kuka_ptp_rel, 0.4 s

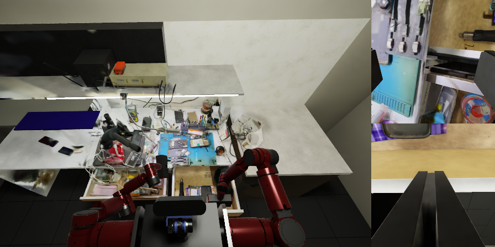R joints 8 96 109 99 -59 19 70, 175 -225 0, -17 1 -98, -1 -100 0, 0. L joints -115 -99 153 -106 -6 97 18, 435 101 83, 38 -32 -87, -93 -11 -36, 78. Camera -70 -20 1186, 64 -1 -77, -2 -100 -1

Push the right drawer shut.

R: PTP_REL {A1 0.87, A2 11.46, A3 -7.45, A4 6.14, A5 0.34, A6 -12.79, A7 9.35}
L: PTP_REL {A1 0.23, A2 1.50, A3 3.82, A4 1.56, A5 4.48, A6 -10.72, A7 18.95}
L: GRIP(77.7)
